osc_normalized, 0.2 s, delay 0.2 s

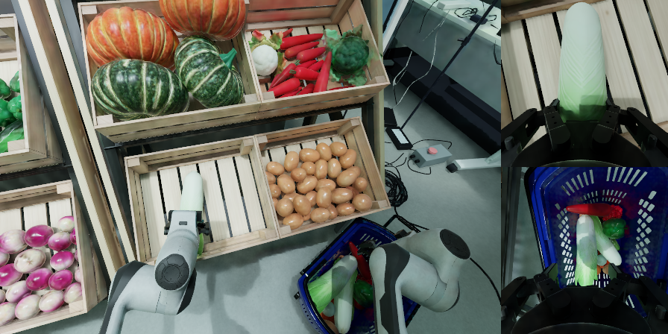R 676 -274 422, 8 15 -99, -57 -80 -17, 85. L 582 353 488, 60 34 -73, 37 -92 -12, 63. Camera 322 66 1246, 59 18 -79, 33 -94 3

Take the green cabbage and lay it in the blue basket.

[-0.095, 0.067, 0.109, -0.027, 0.016, -0.099, -0.99, 0.000, 0.000, 0.000, 0.000, 0.000, 0.000, 0.45]
